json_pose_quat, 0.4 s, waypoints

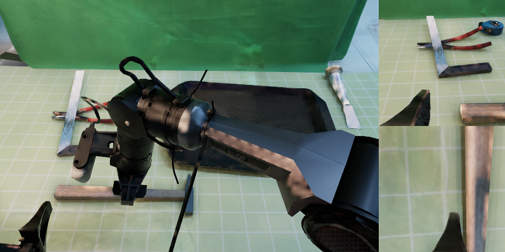R 272 133 74, 8 20 -98, 100 1 8, 60. L 181 292 144, 97 -4 -25, -5 -100 -4, 100. Camera 13 24 528, 66 0 -75, 2 -100 2
{"right": {"position": [0.272, 0.133, 0.074], "rotation": [0.043, -0.697, -0.709, -0.100], "gripper": 0.060}, "left": {"position": [0.181, 0.292, 0.144], "rotation": [0.000, 0.791, -0.031, 0.611], "gripper": 0.100}}

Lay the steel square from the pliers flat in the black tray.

{"right": {"position": [0.272, 0.129, 0.068], "rotation": [0.037, -0.699, -0.708, -0.090]}}
